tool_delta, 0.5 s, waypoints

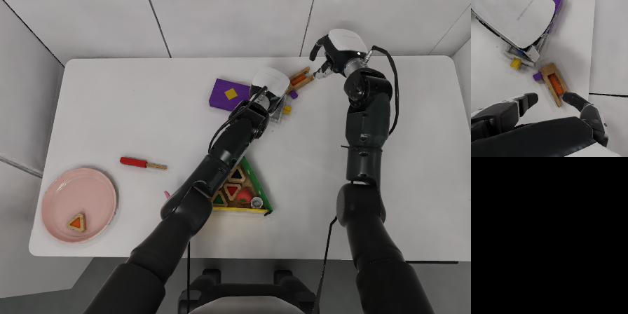R 182 732 489, -39 92 5, -10 -10 99, 34, tips -12 125 171, -9 182 168, -14 119 104, -35 126 109, -55 129 107. L 82 828 425, 0 100 0, 53 0 85, 18, tips 2 130 173, 0 171 169, 10 120 106, 31 124 110, 49 127 105. Camera 849, -3 95 32, 100 3 0

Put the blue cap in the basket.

R500500500500500500506t500500500i500500500 L492448372508545549482
